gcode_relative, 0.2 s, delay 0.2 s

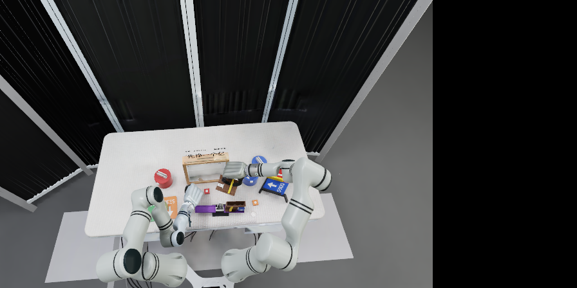R 351 -133 164, -45 12 -88, 34 94 -4, 7, tips -13 101 101, -31 111 130, -29 87 77, -41 86 60, -60 81 54. L 354 74 34, 11 15 -98, 78 -63 -1, 25, tips 16 95 111, 42 115 137, 36 84 80, 49 85 63, 64 81 53. Camera -121 -46 1233, 55 -2 -83, -6 -100 -1

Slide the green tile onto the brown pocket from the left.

T1 G91 G1 X0.0 Y0.0 Z0.0 A0.0 B0.0 C0.0 S0.0
T2 G91 G1 X1.2 Y-10.3 Z12.6 A-7.0 B2.6 C-0.1 S0.0
